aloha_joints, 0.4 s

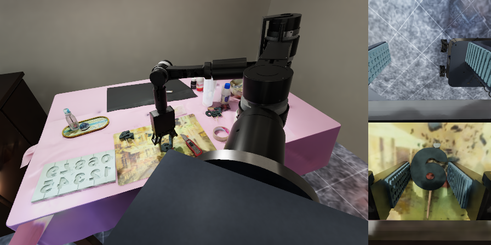R joints -9 -3 -107 88 81 48, 389 -515 18, 0 1 -100, -57 -82 0, 46. L joints -21 6 -112 80 -108 151, 367 432 181, 0 1 -100, -1 -100 -1, 84. Torso joints 135. Base. Head -65 40. Camera 72 -51 642, 32 -68 -65, -91 -42 -1
[-0.361, 0.104, -1.959, 1.401, -1.893, 2.630, 1.00, -0.156, -0.058, -1.860, 1.542, 1.420, 0.838, 0.55, 0.135, 0.000, 0.000, 0.000, -1.135, 0.697]

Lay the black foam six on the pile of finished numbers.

[-0.361, 0.104, -1.959, 1.401, -1.893, 2.630, 1.00, -0.156, -0.059, -1.861, 1.542, 1.420, 0.838, 0.47, 0.135, 0.000, 0.000, 0.000, -1.132, 0.697]
